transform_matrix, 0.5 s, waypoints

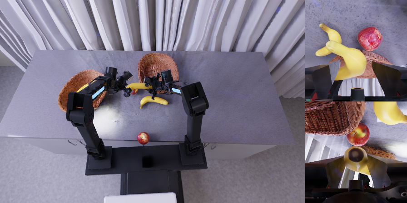R 404 -20 131, 36 74 -57, -93 27 -23, 35. L 393 95 145, 34 -48 -81, 82 58 -1, 65. Camera -199 -49 1052, 47 0 -88, -5 -100 -2
right matrix: 0.014 -0.934 0.358 0.404 -0.619 0.273 0.737 -0.020 -0.785 -0.232 -0.574 0.131; gripper: 0.035
left matrix: -0.472 0.816 0.335 0.393 0.657 0.579 -0.484 0.095 -0.588 -0.008 -0.809 0.145; gripper: 0.065

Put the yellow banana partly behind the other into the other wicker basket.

right matrix: 0.013 -0.933 0.359 0.404 -0.620 0.274 0.735 -0.020 -0.785 -0.232 -0.575 0.131; gripper: 0.000
left matrix: -0.476 0.809 0.345 0.402 0.656 0.588 -0.473 0.086 -0.586 0.001 -0.811 0.127; gripper: 0.024
